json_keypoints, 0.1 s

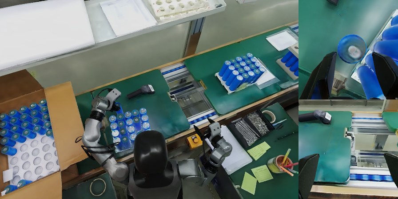R 238 -275 156, 88 38 -28, 38 -92 -3, 82. L 375 183 147, 30 -33 -90, -72 -69 2, 47. Camera -89 18 1059, 48 -2 -88, -7 -100 -1
{"right": {"points": [132.3, -319.9, 190.0, 218.8, -227.8, 158.0, 257.8, -321.7, 154.6]}, "left": {"points": [339.4, 222.7, 254.7, 350.7, 159.8, 147.7, 399.0, 206.4, 146.5]}}

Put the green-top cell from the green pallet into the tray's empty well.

{"right": {"points": [132.3, -319.9, 190.1, 218.8, -227.9, 158.1, 257.8, -321.9, 154.7]}, "left": {"points": [347.2, 218.9, 241.9, 359.7, 155.5, 135.4, 408.2, 201.6, 134.6]}}
